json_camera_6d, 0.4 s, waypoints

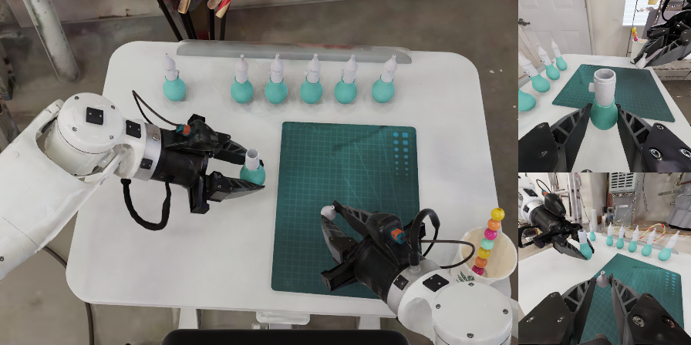R 98 56 841, -48 -45 75, 85 -44 28, 20. L -11 7 903, 85 20 49, 7 87 -49, 38. Camera 855, -2 -49 -87
{"right": {"position": [0.098, 0.056, 0.841], "rotation": [-0.206, -0.774, -0.599, 0.852, -0.442, 0.279], "gripper": 0.020}, "left": {"position": [-0.011, 0.007, 0.903], "rotation": [0.522, -0.448, -0.726, 0.073, 0.871, -0.486], "gripper": 0.038}}

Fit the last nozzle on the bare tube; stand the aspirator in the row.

{"right": {"position": [0.028, -0.020, 0.817], "rotation": [-0.244, -0.615, -0.750, 0.539, -0.729, 0.423], "gripper": 0.000}, "left": {"position": [-0.011, 0.007, 0.903], "rotation": [0.522, -0.448, -0.726, 0.073, 0.871, -0.485], "gripper": 0.000}}
